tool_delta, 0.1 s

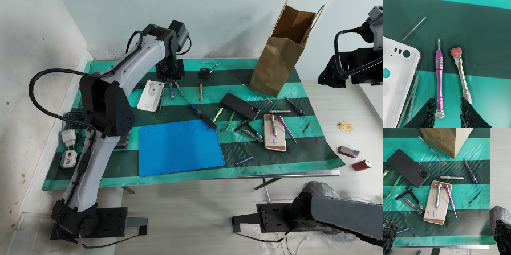R 359 301 298, -1 88 48, 100 -2 5, 94. L -72 539 515, -1 95 31, 99 -5 16, 26. Camera 609, 1 88 48, 100 -1 0

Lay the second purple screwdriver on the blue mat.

R500500500 L503498503500501500499
